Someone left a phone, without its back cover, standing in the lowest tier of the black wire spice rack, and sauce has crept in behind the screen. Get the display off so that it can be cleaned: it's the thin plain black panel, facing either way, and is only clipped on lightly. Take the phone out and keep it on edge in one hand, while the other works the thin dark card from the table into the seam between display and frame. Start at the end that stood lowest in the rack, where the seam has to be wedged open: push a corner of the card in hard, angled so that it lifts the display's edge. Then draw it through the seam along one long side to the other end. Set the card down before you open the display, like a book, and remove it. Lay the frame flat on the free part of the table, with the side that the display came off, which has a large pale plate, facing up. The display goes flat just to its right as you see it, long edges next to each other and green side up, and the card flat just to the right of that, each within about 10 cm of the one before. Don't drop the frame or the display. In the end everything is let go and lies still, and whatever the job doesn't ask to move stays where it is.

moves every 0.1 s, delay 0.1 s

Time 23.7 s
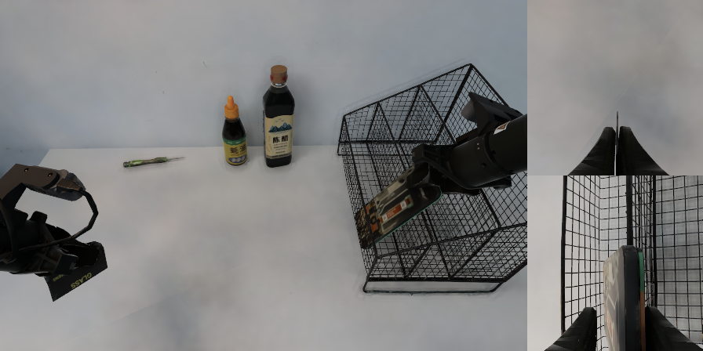C547 R555596332470587540594535495024 L441600306542585531584476452001

R498498503502500500490
R498498503502500500491
R499498502501500500493
R499499502501500500494
R500499501500500501495
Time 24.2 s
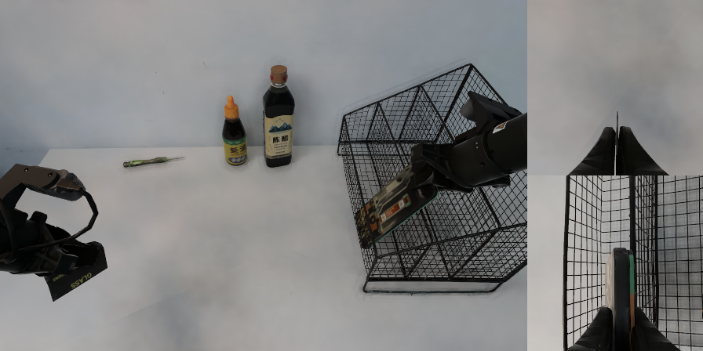C547 R555595333470586541594535495010 L441600306542585531584476452001

R500500500500500500495
R500502499500500500495
R501502499500500500505
R502498499
R503494499501500500500
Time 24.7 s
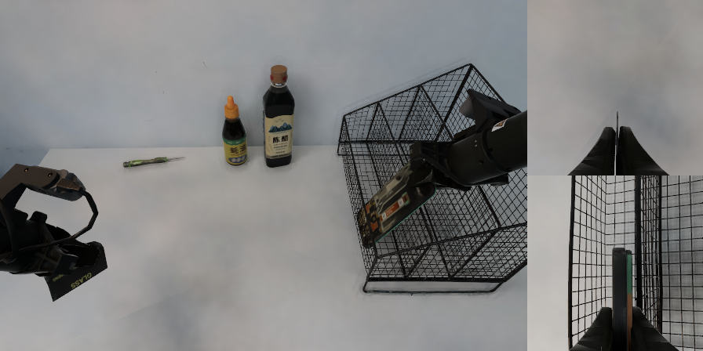C547 R554595333470586541593535495009 L441600306542585531584476452001

R506481499503501500500
R509468499505502500500
R511453499507503500500
R512443499509503500500
R513440498509504500500
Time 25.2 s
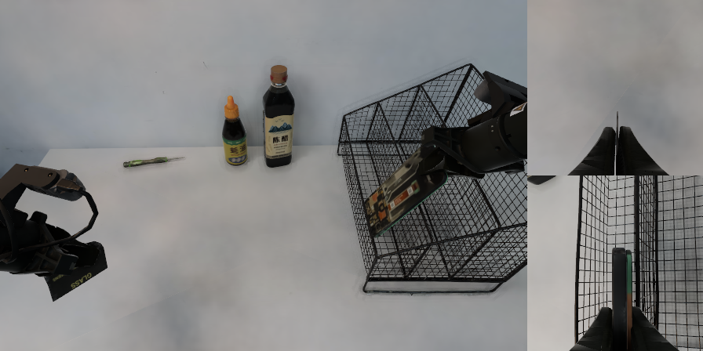C547 R557586334471584545594535496009 L441600306542585531584476452001

R514440497509504500500
R500442492508503504500
R486445487508502508500
R464449479506500514500
R446451474505499519500
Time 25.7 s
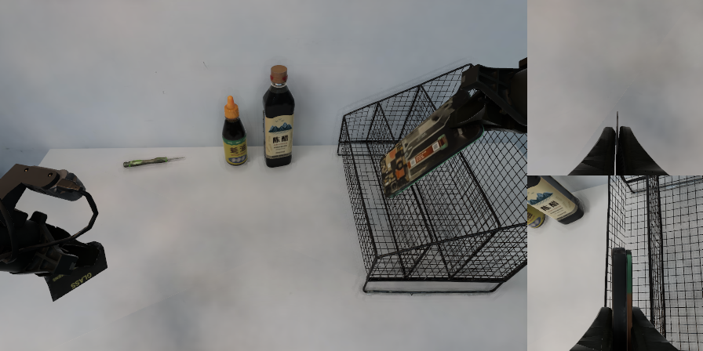C547 R558565333470578556592538496009 L441600306542585531584476452001

R434458469500497524500
R431463467496497526500
R431474465489497527500
R431484463484497527500
R434500462476499524500
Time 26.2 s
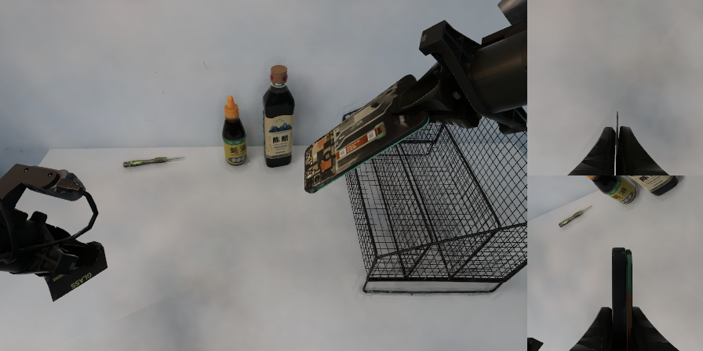C547 R531553321446569549577564495009 L441600306542585531584476452001

R437513462470500521500
R444533465464503516500
R450545467461504511500
R458554469461507506500
R463558471461508502500
